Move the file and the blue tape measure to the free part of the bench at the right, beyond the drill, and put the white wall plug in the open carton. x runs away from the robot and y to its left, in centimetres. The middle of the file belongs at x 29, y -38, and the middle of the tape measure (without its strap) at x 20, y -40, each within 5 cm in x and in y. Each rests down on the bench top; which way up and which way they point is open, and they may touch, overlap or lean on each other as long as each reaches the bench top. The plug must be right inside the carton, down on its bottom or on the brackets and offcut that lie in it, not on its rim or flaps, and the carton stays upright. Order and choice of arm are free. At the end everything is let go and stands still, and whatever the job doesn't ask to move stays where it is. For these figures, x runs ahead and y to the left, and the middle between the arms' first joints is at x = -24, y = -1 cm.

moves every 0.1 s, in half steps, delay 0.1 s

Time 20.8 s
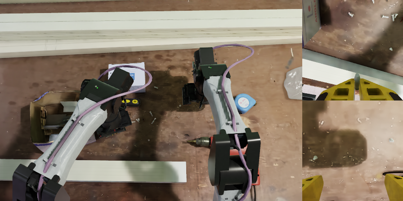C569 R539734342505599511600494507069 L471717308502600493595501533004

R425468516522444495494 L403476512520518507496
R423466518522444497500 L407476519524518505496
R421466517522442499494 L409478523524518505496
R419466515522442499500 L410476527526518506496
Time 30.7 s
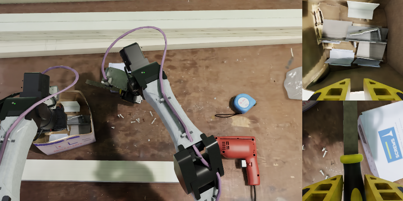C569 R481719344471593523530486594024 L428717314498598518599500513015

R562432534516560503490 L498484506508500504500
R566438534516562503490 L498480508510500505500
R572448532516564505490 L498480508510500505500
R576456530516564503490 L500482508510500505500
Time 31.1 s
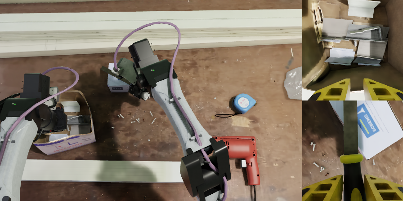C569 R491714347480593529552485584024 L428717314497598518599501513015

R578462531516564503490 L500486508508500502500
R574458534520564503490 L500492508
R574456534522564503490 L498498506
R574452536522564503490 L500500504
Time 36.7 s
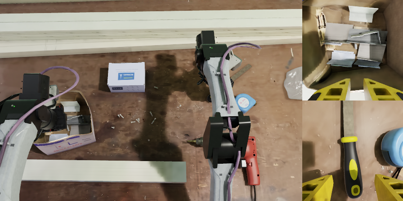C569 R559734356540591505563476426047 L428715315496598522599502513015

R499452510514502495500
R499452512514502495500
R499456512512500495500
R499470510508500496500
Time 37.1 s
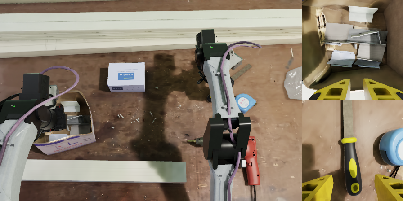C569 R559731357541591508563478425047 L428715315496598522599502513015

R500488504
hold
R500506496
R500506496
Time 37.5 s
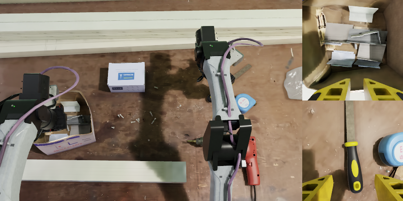C569 R558727358542590511562480424047 L428715315496598522599502513015

R500506498
R500506498
R500506498
R500506500
R500506500
R500506500
R500506500
R500506500
R500506500
R500506500
R500506500
R500506500
R500506500
R500504500
R500504500
R500504500
R500504500
R500504500
R500504500
R500504500
R500504500
hold
R500504500
hold
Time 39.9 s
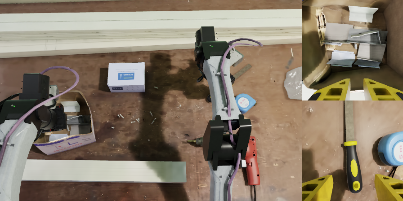C569 R558728358542590510562479425047 L428715315496598522599502513015

done
